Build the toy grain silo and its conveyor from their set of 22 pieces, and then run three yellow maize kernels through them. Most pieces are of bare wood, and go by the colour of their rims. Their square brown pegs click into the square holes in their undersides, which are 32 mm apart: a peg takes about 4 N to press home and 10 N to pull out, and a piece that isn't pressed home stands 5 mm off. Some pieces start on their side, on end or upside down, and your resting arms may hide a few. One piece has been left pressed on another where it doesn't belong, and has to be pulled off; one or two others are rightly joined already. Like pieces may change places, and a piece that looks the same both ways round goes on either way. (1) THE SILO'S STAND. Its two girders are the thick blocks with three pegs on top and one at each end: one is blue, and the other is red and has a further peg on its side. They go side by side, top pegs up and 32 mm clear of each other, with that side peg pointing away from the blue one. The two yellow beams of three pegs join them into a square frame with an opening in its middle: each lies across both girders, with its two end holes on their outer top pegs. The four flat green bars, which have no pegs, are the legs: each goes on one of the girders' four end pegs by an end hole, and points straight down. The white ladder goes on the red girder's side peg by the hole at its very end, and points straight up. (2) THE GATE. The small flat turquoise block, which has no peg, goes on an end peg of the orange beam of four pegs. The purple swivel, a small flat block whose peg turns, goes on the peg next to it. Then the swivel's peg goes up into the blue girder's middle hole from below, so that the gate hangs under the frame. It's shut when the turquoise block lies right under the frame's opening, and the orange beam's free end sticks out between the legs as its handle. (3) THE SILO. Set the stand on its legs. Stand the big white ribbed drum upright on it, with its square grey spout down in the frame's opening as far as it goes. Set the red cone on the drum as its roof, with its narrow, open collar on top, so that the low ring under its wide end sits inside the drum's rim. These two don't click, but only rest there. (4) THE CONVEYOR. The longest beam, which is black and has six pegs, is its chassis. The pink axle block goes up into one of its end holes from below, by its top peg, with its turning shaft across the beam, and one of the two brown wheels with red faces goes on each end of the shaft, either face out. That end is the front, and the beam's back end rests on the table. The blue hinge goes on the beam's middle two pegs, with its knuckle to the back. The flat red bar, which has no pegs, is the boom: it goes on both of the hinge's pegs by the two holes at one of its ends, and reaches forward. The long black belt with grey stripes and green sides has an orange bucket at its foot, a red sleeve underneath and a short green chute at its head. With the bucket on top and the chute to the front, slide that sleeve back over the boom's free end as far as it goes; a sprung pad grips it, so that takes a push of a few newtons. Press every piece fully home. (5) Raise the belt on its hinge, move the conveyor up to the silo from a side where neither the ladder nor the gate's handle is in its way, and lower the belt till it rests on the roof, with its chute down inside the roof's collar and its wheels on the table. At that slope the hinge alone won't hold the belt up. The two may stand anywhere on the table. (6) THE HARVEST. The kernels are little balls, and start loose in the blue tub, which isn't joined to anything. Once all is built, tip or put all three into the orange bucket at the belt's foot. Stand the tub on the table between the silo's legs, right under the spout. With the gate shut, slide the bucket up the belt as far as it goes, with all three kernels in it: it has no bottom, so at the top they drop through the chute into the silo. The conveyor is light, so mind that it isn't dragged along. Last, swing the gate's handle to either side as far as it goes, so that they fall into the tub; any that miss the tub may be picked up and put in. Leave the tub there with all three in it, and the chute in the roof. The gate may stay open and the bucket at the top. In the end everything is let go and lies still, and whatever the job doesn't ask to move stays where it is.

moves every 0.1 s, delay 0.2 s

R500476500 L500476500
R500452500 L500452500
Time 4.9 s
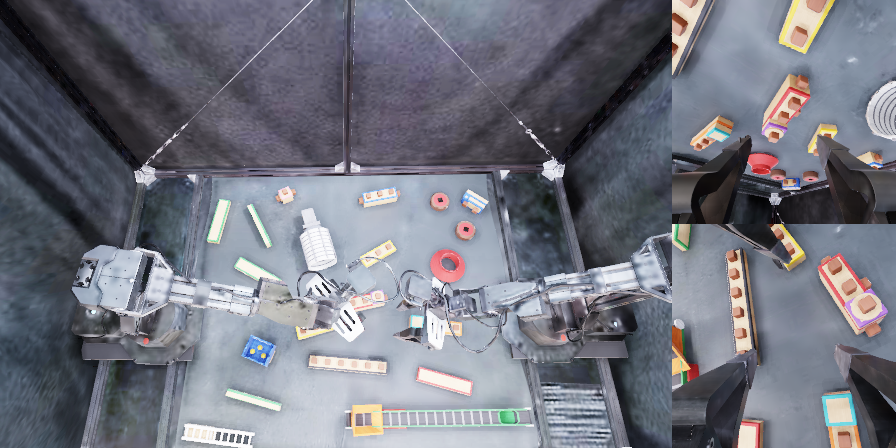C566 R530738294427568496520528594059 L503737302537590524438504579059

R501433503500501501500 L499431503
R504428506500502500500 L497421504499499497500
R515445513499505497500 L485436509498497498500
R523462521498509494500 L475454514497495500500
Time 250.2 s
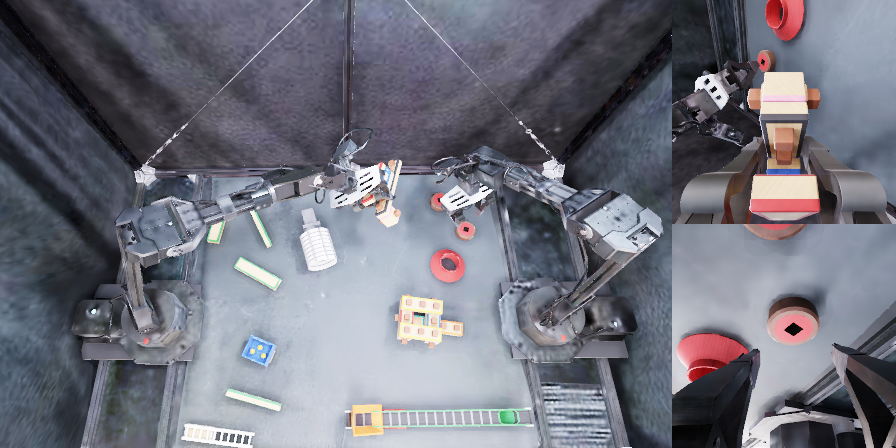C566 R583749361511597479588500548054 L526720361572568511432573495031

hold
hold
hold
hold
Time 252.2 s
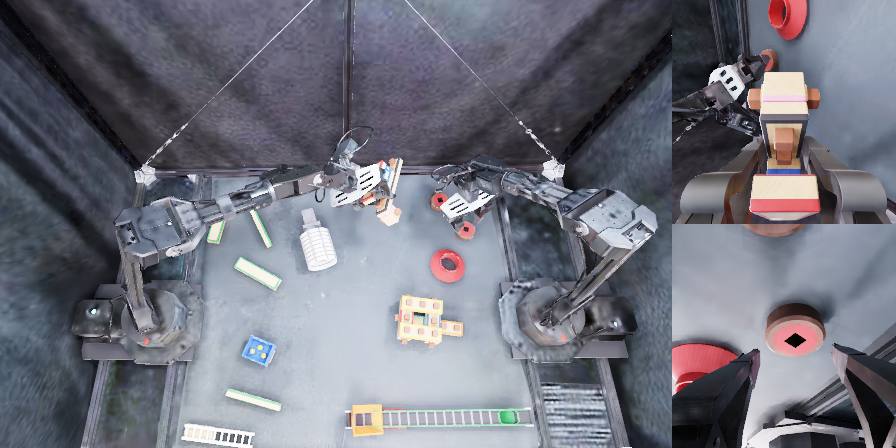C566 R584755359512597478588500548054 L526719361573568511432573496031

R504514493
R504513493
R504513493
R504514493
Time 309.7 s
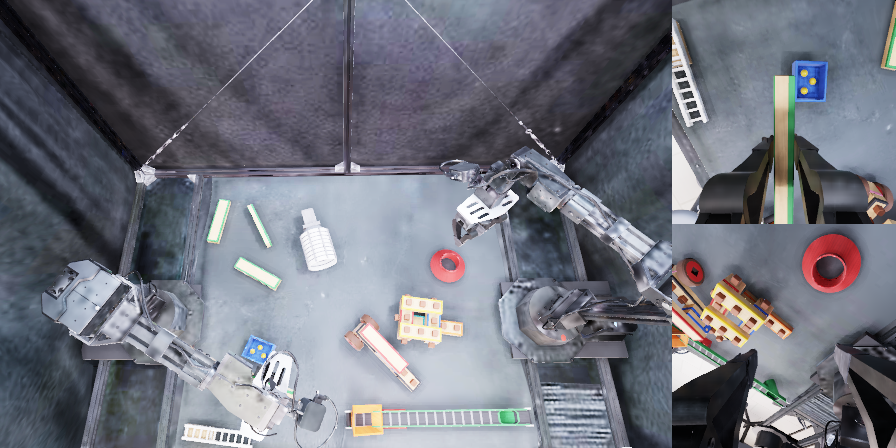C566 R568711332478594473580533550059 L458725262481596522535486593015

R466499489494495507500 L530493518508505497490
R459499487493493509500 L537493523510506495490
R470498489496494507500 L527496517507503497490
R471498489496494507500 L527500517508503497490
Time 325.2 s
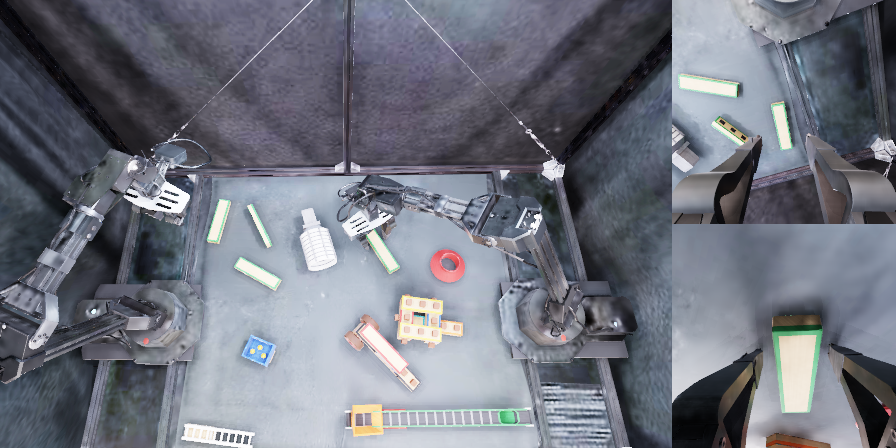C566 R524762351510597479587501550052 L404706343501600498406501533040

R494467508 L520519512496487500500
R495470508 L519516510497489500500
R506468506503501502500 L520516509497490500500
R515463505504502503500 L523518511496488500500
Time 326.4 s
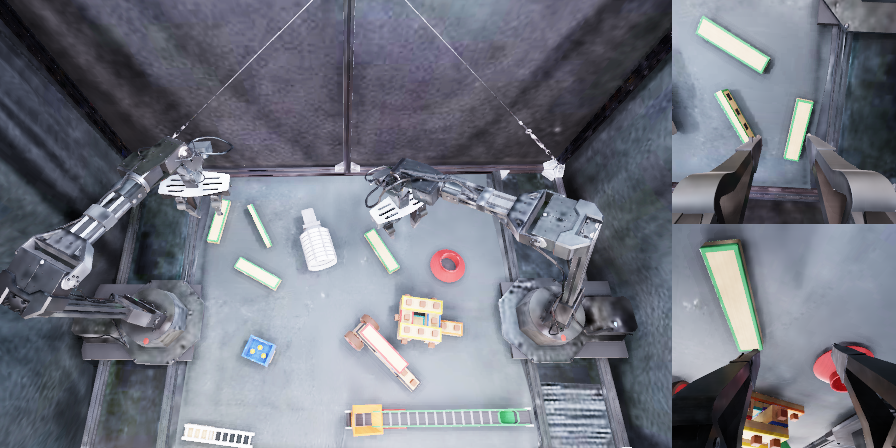C566 R541743351509598483589500546054 L421723354504599485400503494040

R536477496504502502500 L523517511496488500500
R535478497504502502500 L523517510496488499500
R536479497504502501500 L523516510497488499500
R537479496504502501500 L524516510497487499500
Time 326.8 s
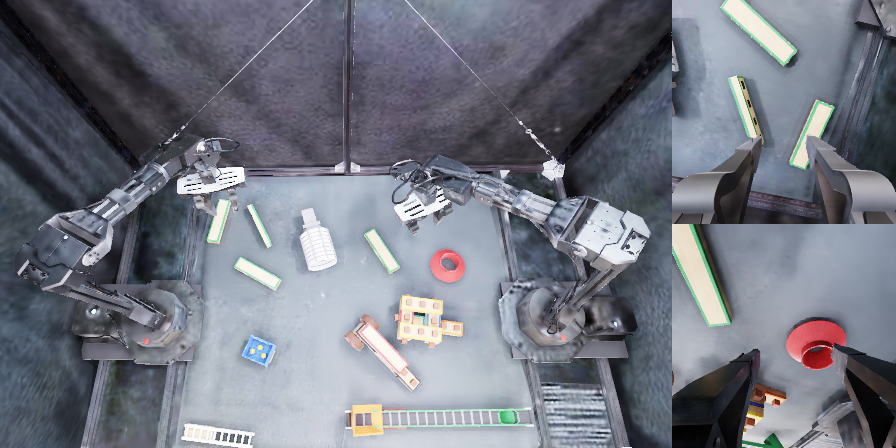C566 R553735350506599487590500544054 L429729359507598481403502477040

R536480496504502501500 L523516510497487500500
R537480496503502501500 L522517508497489500500
R537481496503502501500 L521519505497490500500
R537481496503503500500 L519520504498491499500
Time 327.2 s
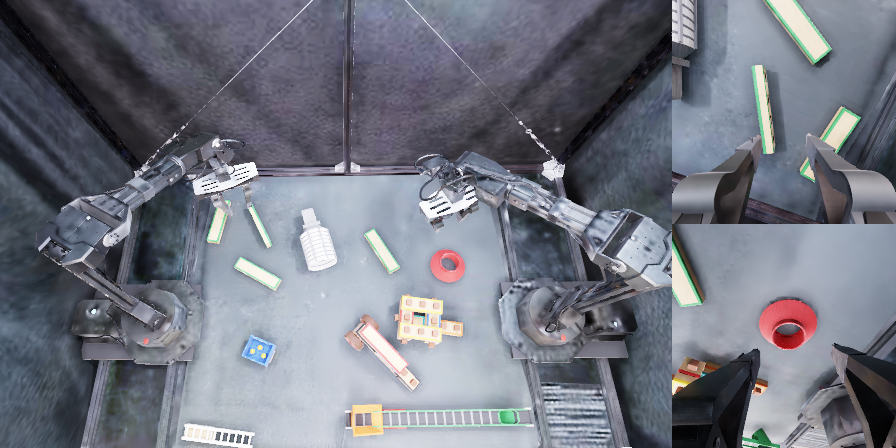C566 R566728349504600491591500542054 L436736364511597477407501462040

R537481496503503500500 L513511502499495499500
R537482495503502500500 L507503500
R536483496503502500500 L504498498
R536483496502502500500 L503497498
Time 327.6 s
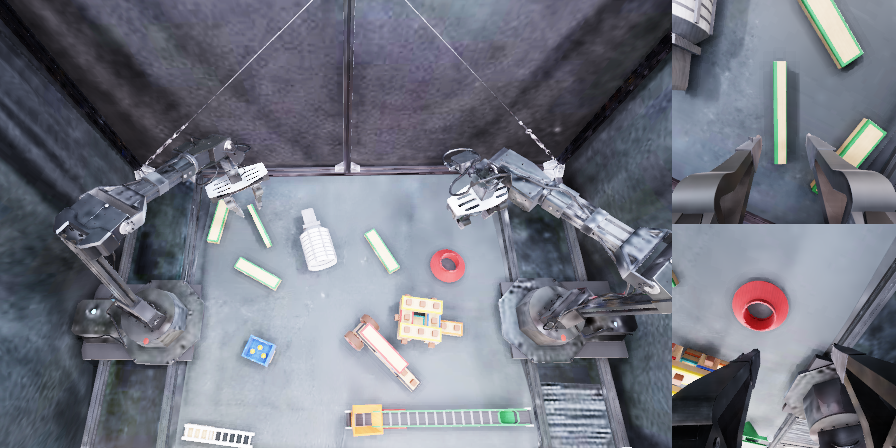C566 R578721348502600495592500539054 L440743366513596475411500454040

R536483496502503501500 L503497498
R534484496502503501500 L503496498
R524490497 L501497499
R519492498 L500497500
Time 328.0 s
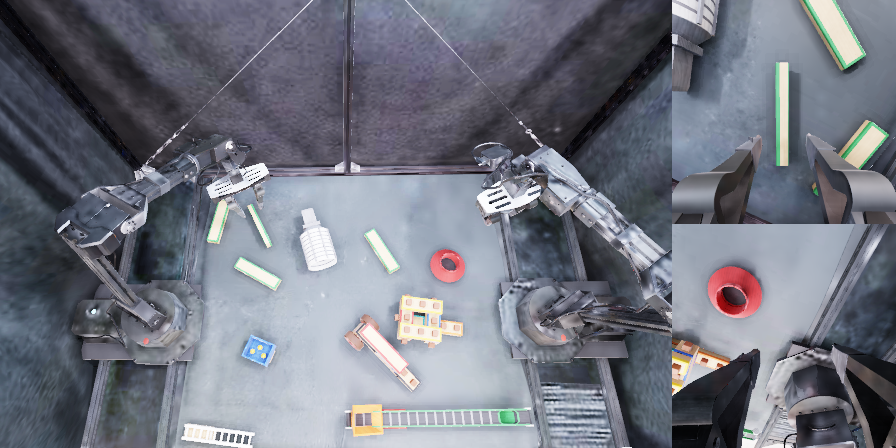C566 R589715347500600498593501537054 L441743366513596475411500454040

R517494498500501499500 L500497500
R516494499
R514495499
R511496500500501500500
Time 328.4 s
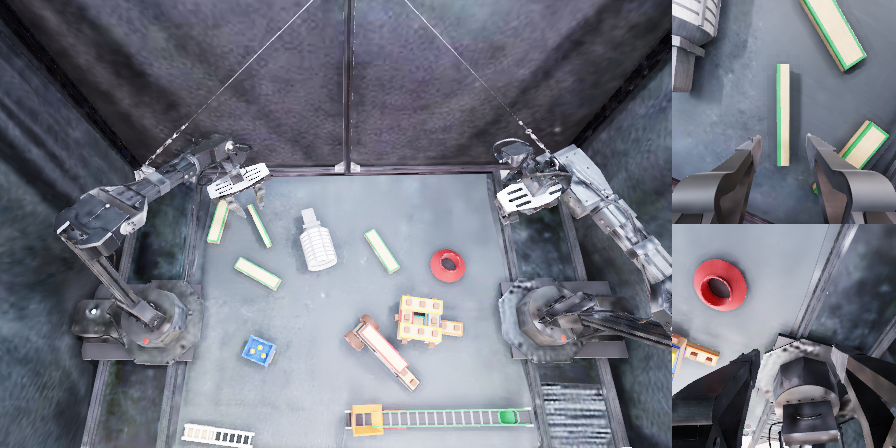C566 R598710346499600501594501535054 L441742366513596475411500454040

R510497500
R508498501
R507498500
R507498500
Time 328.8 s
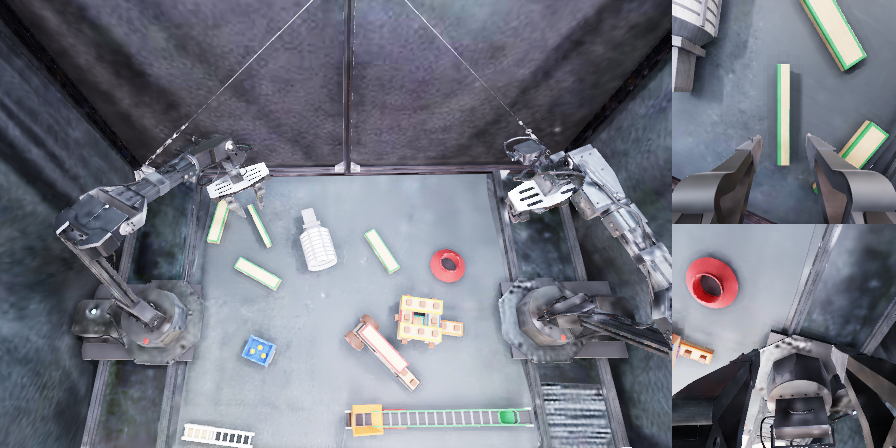C566 R602708345499600502594500534054 L442742366513596476411501454040

R506498501500501500500
R504499502
R501500502
R500502501
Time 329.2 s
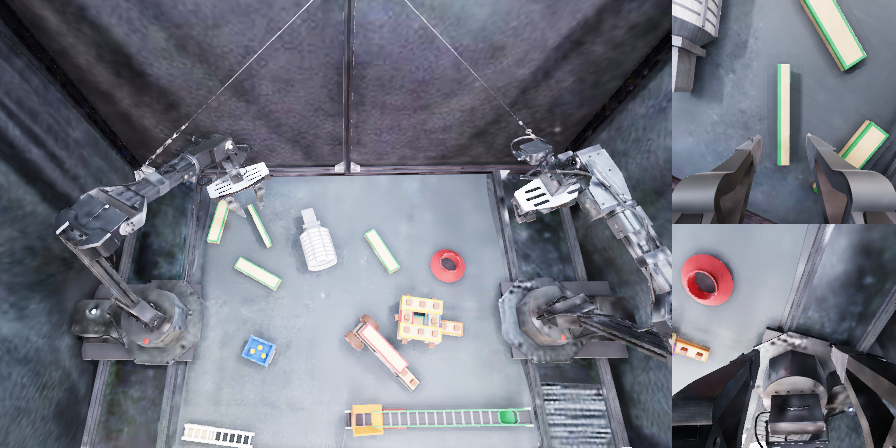C566 R605707345499600503594500534054 L442742366513596476411501454040

R499502502
R499502502
R500502502
R500501502
R499501502
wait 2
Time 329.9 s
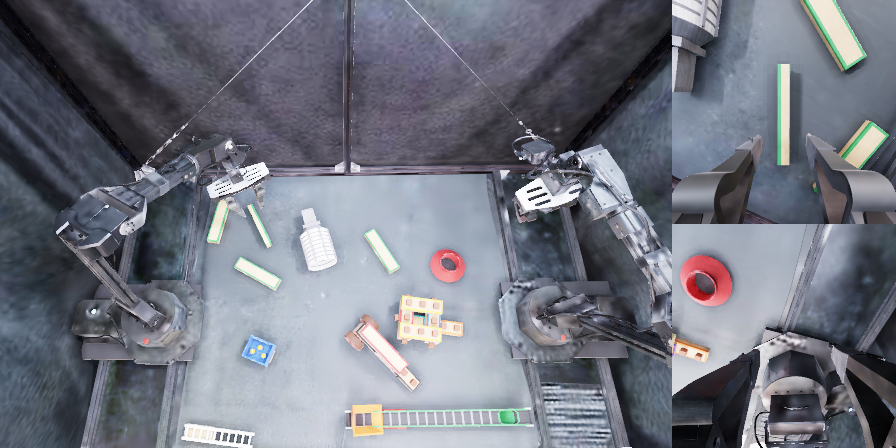C566 R605707345499600502594500533054 L442742366513596476411501454040

hold
hold
L500514495
L500528491499500501500
L500530489
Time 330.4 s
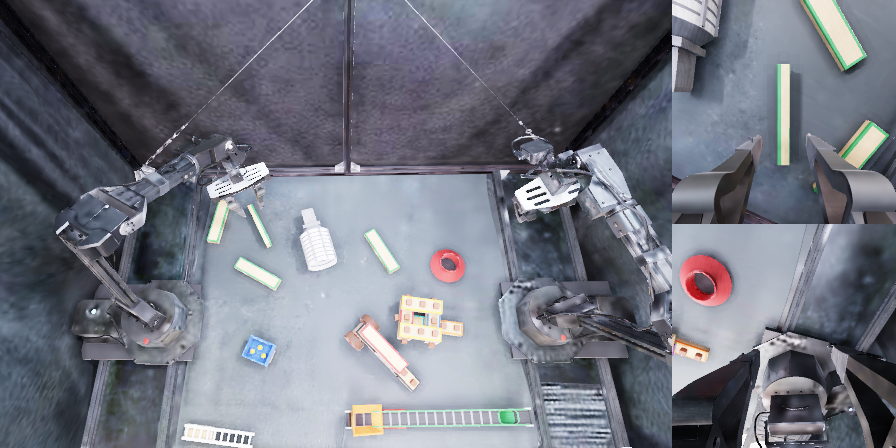C566 R605708345499600502594500533054 L442742366514596476411501453040

L500532488
L501530488
L501529489
L500523490
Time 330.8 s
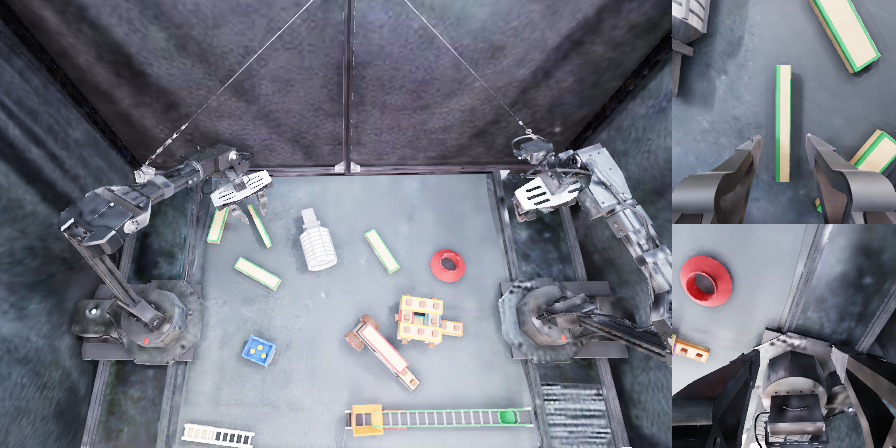C566 R605707345499600502594500533054 L442750364514596477412501453040

L499520491
L499519492
L498518492
L499516492
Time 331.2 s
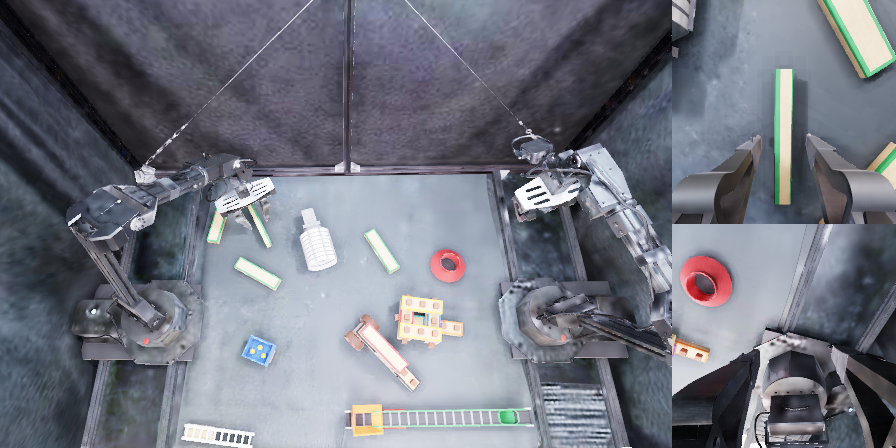C566 R605707345499600502594500533054 L443756362514596477412501452040

L498516492
L499513492
L500507495499501500500
L500504498
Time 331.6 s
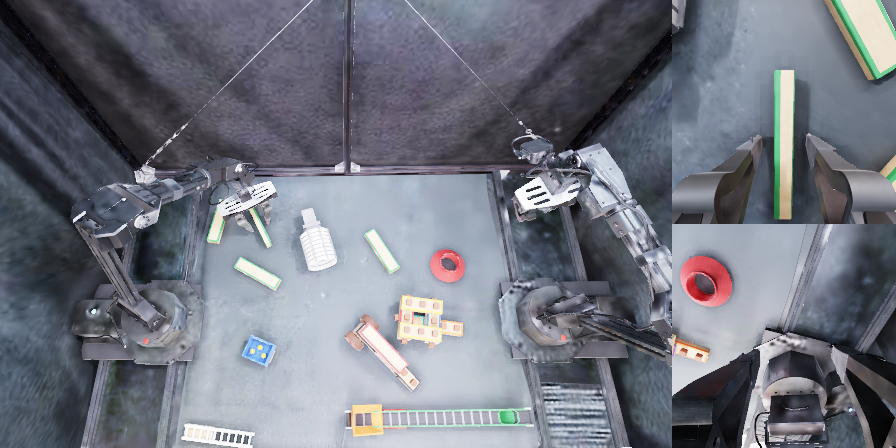C566 R605707345499600502594500533054 L444759362514596477412501452040

L500504498
L499504497
L500504498
L499505498
L500504498
L499504497
L500503498
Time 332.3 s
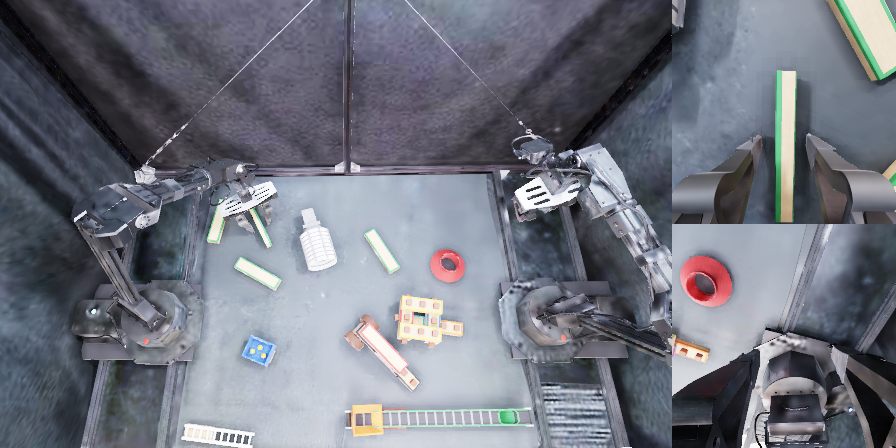C566 R605707345499600502594500533054 L444759362514596477412501452040

L500503499
L500502499
hold
hold
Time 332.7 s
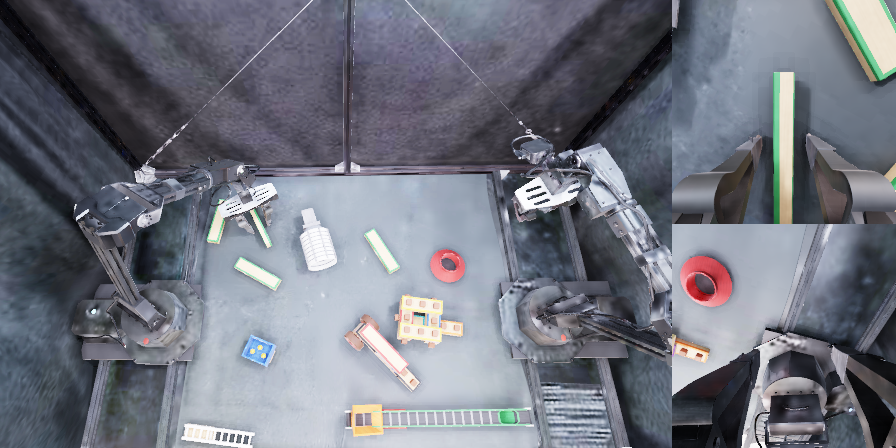C566 R605707345499600502594500533054 L444760361513596476412501453040

hold
L500500500501500500460
L500500500501500500460
L500500500500500500474
L500500500500500500485
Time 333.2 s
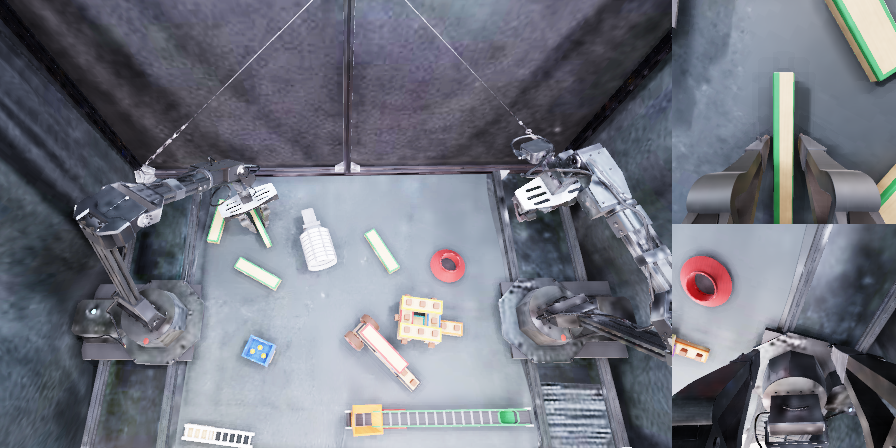C566 R605707345499600502594500533054 L444760361513596476412500453021

L499500499500499500486
L499500500500499500486
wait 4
R485502500498501505500 L501485499
R470504500496502510500 L503471499500500499490
R462504501496503512500 L505462500
R460504501496503513500 L511458502502500497490
